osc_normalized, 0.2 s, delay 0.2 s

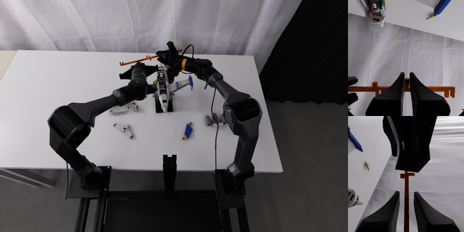R 463 29 292, 53 82 -23, 13 18 97, 23. L 433 120 261, 90 13 -41, -21 97 -14, 8. Camera -191 -29 918, 49 -1 -87, 2 -100 2

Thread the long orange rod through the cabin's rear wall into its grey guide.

[0.001, 0.000, 0.002, -0.002, -0.004, -0.002, 1.00, 0.001, 0.000, 0.003, 0.000, 0.000, 0.000, 1.00]
